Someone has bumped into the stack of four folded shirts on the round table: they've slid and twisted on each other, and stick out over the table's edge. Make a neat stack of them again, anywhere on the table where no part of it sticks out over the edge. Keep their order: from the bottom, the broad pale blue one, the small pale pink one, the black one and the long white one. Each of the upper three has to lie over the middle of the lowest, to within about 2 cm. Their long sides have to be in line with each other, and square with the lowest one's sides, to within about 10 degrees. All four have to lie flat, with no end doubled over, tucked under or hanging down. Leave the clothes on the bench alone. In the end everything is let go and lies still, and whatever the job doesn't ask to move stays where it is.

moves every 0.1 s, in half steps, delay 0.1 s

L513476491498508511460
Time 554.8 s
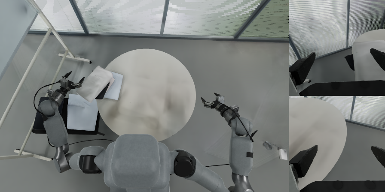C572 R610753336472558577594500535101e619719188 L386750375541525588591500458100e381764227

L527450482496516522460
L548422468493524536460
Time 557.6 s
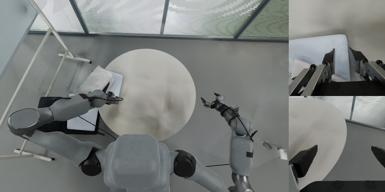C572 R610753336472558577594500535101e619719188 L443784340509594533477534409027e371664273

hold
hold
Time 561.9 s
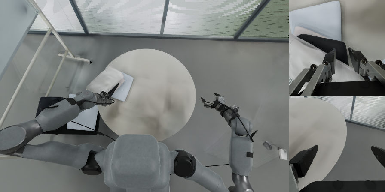C572 R610753336472558577594500535101e619719188 L435772337512593536470538412026e367658255

L499506503
hold
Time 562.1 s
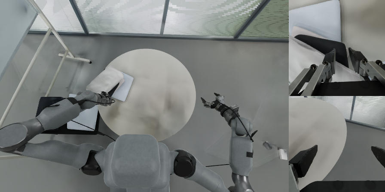C572 R610753336472558577594500535101e619719188 L435772337512593535471537412026e367658256

hold
hold
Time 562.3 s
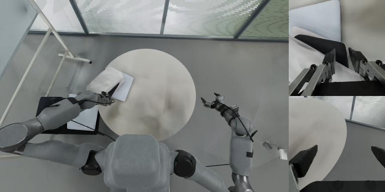C572 R610753336472558577594500535101e619719188 L435773337512593535471537412026e367658256

hold
L501498502500500500473
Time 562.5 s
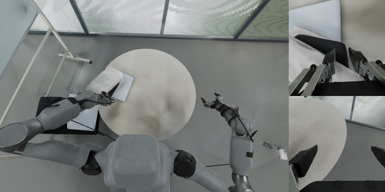C572 R610753336472558577594500535101e619719188 L435772337512593535470537412026e367658256

L500498500500500500473
L500500500500500500483
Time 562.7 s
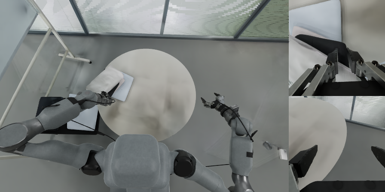C572 R610753336472558577594500535101e619719188 L435772337512593536470538412010e367658256

L499500498500500500491
L499500498500500500491
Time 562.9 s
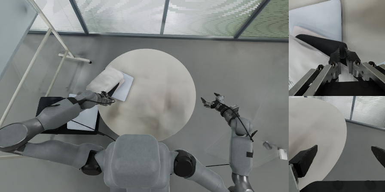C572 R610753336472558577594500535101e619719188 L435772337512593536470538412010e367658256

L502500499500500500491
L502502499
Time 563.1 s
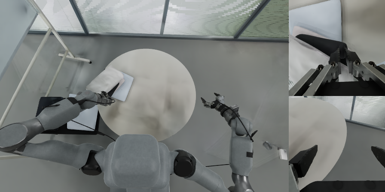C572 R610753336472558577594500535101e619719188 L435772337512593536470538412010e367658256

hold
hold
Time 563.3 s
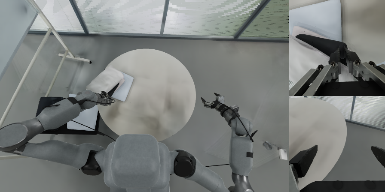C572 R610753336472558577594500535101e619719188 L435772337512593536470538412010e367658256

hold
hold
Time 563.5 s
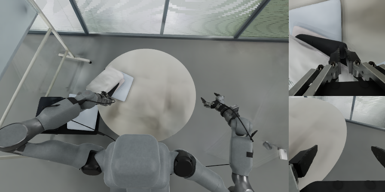C572 R610753336472558577594500535101e619719188 L435772337512593536470538412010e367658256

hold
hold
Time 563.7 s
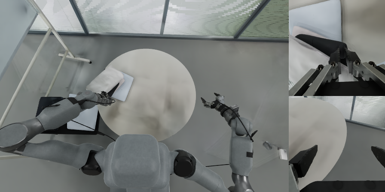C572 R610753336472558577594500535101e619719188 L435772337512593536470538412010e367658256

hold
hold
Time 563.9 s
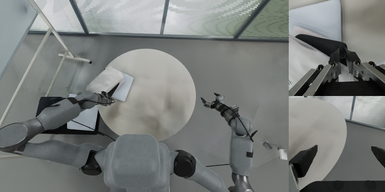C572 R610753336472558577594500535101e619719188 L435772337512593536470538412010e367658256

hold
hold
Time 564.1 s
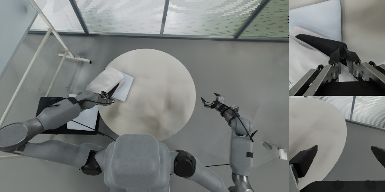C572 R610753336472558577594500535101e619719188 L435772337512593536470538412010e367658256

hold
L496480505500510500491
L493462507500518500491
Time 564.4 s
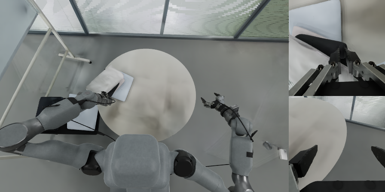C572 R610753336472558577594500535101e619719188 L436772336513593535468537413010e367658255

L485470520500526500491
L482488527503532501491
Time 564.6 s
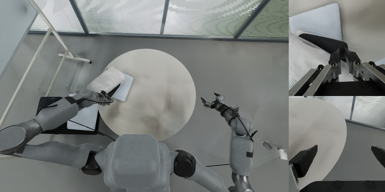C572 R610753336472558577594500535101e619719188 L435768338517593533459537417010e367658254

L477498530501532502491
L479500529500532500491
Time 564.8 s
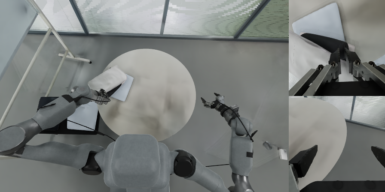C572 R610753336472558577594500535101e619719188 L434768339520593532451537421010e366658253

L483498528500524500491
L485498524500518500491
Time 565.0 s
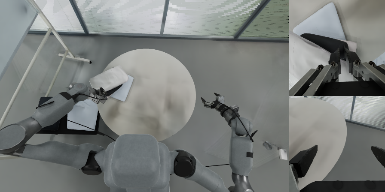C572 R610753336472558577594500535101e619719188 L433768342524593529442537428010e367658255

L491498516501510502491
L494498509
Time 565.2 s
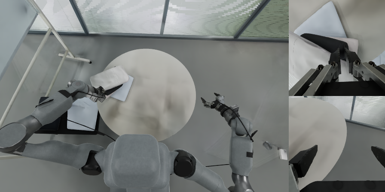C572 R610753336472558577594500535101e619719188 L432768343525593527438537431010e367658256

L496498505
L496498505
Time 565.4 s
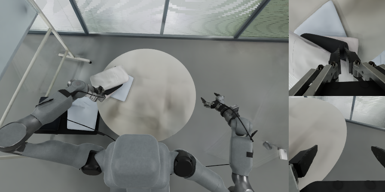C572 R610753336472558577594500535101e619719188 L432768344525593528438537431010e367658256

L496498505
L495498503
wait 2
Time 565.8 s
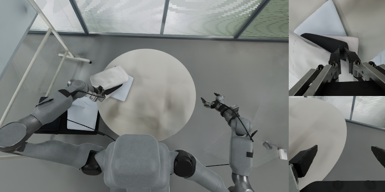C572 R610753336472558577594500535101e619719188 L432768344525593528438537431010e367658256

hold
hold
L500500500500500500516
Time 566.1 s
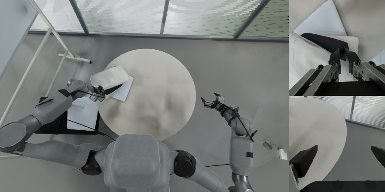C572 R610753336472558577594500535101e619719188 L431768344525593528438537431010e367658256

L500498500500500500516
L497484495500500500513
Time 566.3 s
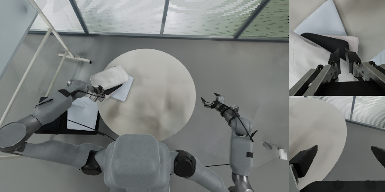C572 R610753336472558577594500535101e619719188 L431768344525593528438537431016e367658256

L492470488
L491488480501498497500
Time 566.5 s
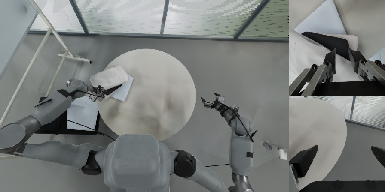C572 R610753336472558577594500535101e619719188 L430765343524593528438537431024e366659253

L488514472
L488544465501498497500
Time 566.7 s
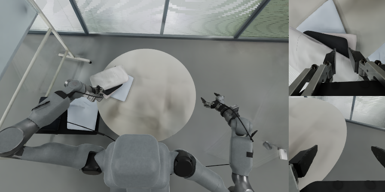C572 R610753336472558577594500535101e619719188 L428766341525592529439538430024e364661250

L491554465502496496500
L498552472
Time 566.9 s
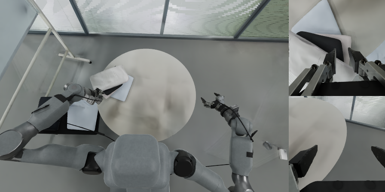C572 R610753336472558577594500535101e619719188 L427771339525592531440540430024e362664248

L502542482501498497500
L502524492e491522497
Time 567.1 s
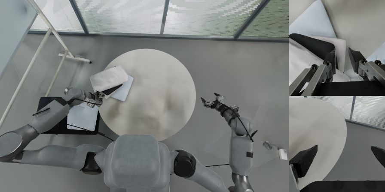C572 R610753336472558577594500535101e619719188 L426774338525591532441541430024e360667246

L505512489e493514497
L505502497
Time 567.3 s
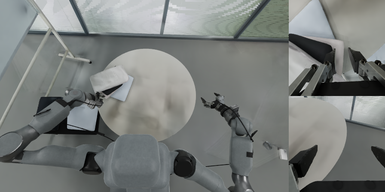C572 R610753336472558577594500535101e619719188 L427776337525591532442541430024e360669246

L503500498
L503500498
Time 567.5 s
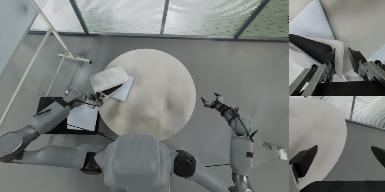C572 R610753336472558577594500535101e619719188 L427776337526591531441541430024e360669246

L503500498
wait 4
L506516506500502500500
L509532510
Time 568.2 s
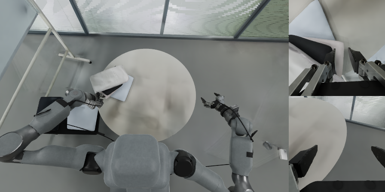C572 R610753336472558577594500535101e619719188 L428777337526591531441541430024e360669248

L505536511
L504530509
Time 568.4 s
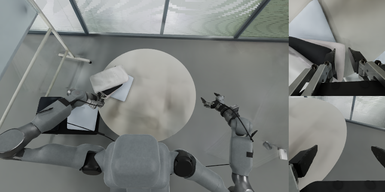C572 R610753336472558577594500535101e619719188 L429780338526591531441541430024e361668251

L502516506
L499506503
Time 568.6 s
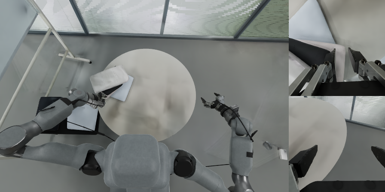C572 R610753336472558577594500535101e619719188 L429782339526591531441541430024e361668253

hold
hold
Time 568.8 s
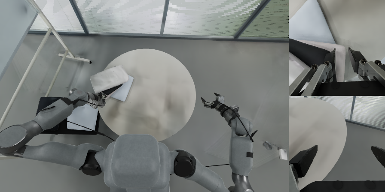C572 R610753336472558577594500535101e619719188 L429782339526591531441541430024e361668253

hold
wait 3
L498500501500500500476
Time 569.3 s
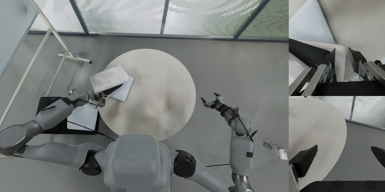C572 R610753336472558577594500535101e619719188 L429782339526591531441541430024e361668253

L498500501500500500476
L496502498498500501484
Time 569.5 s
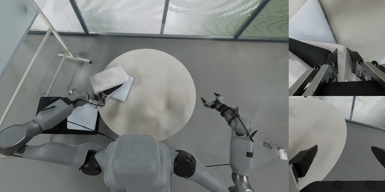C572 R610753336472558577594500535101e619719188 L429782339526591531441541431015e361668253

L499502498500500500486
L499502498500500500486
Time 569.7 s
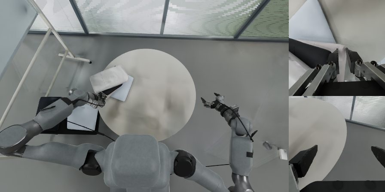C572 R610753336472558577594500535101e619719188 L429782339526591531441541431015e361668253

L499502498500500500486
hold
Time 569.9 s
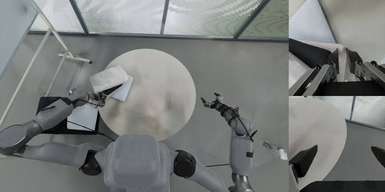C572 R610753336472558577594500535101e619719188 L429782339526591532441541431015e361668253

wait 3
L515496497499492498490
L533492495499484498490
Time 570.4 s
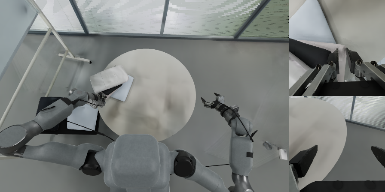C572 R610753336472558577594500535101e619719188 L429782339526591532443541429015e362668253

L556492494500476500490
L575494493500472500490
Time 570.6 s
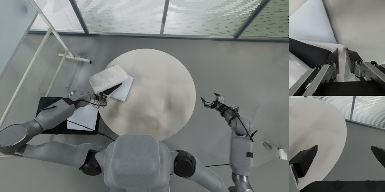C572 R610753336472558577594500535101e619719188 L431782339523591533448540424015e362667255

L583494495502472499490
L585494498502472499490
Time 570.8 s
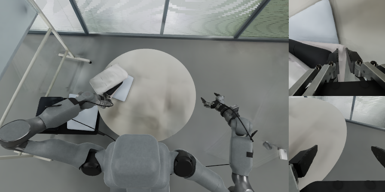C572 R610753336472558577594500535101e619719188 L438782338518592536458540418014e365665261

L570494501502480499490
L557494503502488499490
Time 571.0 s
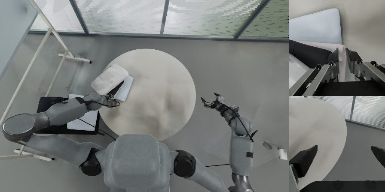C572 R610753336472558577594500535101e619719188 L446782338513592537468540414014e369663269

L534494504502494499490
L521494503e513488513
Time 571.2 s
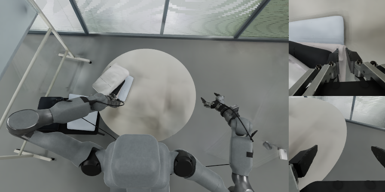C572 R610753336472558577594500535101e619719188 L449782338512592538471539413014e371663273

L512494504e509488503
L509494503
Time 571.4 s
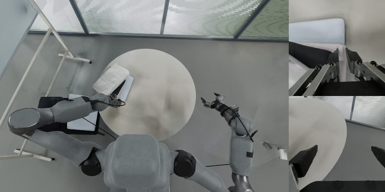C572 R610753336472558577594500535101e619719188 L449782338512592538471539413014e372662273

L509492503
L509492503
